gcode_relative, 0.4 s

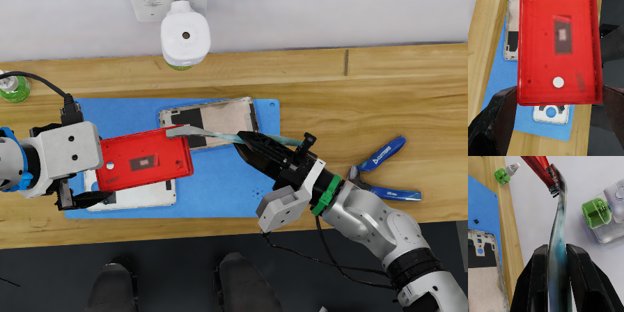R 289 -48 160, 52 85 -9, 48 -20 86, 15. L 250 132 180, 14 -60 -79, -97 -23 0, 65. Camera 144 9 864, 18 -6 -98, 1 -100 6

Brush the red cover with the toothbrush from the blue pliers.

T1 G91 G1 X-36.1 Y-8.5 Z-0.3 A0.1 B0.1 C0.1 S0.0
T2 G91 G1 X0.0 Y0.0 Z0.0 A0.0 B0.0 C0.0 S23.4
